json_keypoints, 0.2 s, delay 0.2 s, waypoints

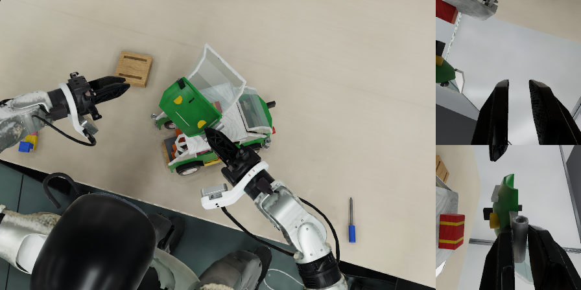R 266 -33 258, 45 89 -7, -5 10 99, 13. L 314 168 204, 72 -62 -30, 49 77 -41, 18. Camera 55 -128 928, 28 11 -95, 36 -93 0
{"right": {"points": [211.9, -139.7, 265.7, 266.8, -34.5, 241.1, 265.2, -31.2, 274.0]}, "left": {"points": [227.1, 242.8, 240.9, 323.0, 182.7, 196.7, 304.3, 153.6, 212.0]}}

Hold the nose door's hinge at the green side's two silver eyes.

{"right": {"points": [206.8, -141.1, 267.5, 258.2, -35.6, 240.4, 252.3, -29.9, 258.7]}, "left": {"points": [226.8, 243.4, 241.6, 322.6, 183.3, 197.4, 304.0, 154.2, 212.7]}}
